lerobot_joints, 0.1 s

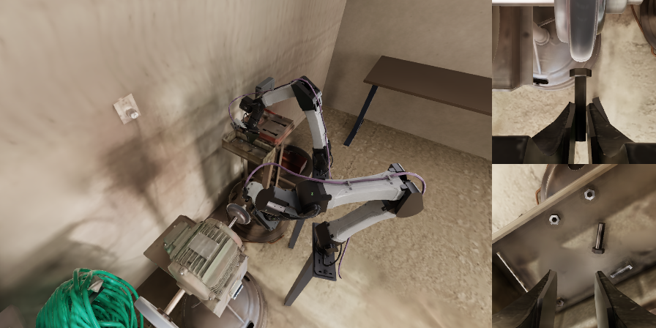R joints -22 116 81 -41 -23 -54, 395 -329 1033, 35 27 -90, 57 -82 -3, 26. L joints 15 58 50 -44 23 27, 255 226 1166, 64 -23 -74, -33 -94 0, 8. Camera 223 581 1834, 14 -66 -73, -98 -21 0
{"right_j1.pos": -22.2, "right_j2.pos": 116.2, "right_j3.pos": 81.5, "right_j4.pos": -41.3, "right_j5.pos": -22.6, "right_j6.pos": -53.5, "right_grip.pos": 30, "left_j1.pos": 14.8, "left_j2.pos": 58.4, "left_j3.pos": 49.8, "left_j4.pos": -44.3, "left_j5.pos": 22.8, "left_j6.pos": 26.8, "left_grip.pos": 9}

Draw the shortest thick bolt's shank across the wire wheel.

{"right_j1.pos": -23.9, "right_j2.pos": 122.5, "right_j3.pos": 77.6, "right_j4.pos": -30.9, "right_j5.pos": -19.8, "right_j6.pos": -51.7, "right_grip.pos": 30, "left_j1.pos": 15.0, "left_j2.pos": 58.5, "left_j3.pos": 49.8, "left_j4.pos": -44.3, "left_j5.pos": 22.9, "left_j6.pos": 26.9, "left_grip.pos": 0}
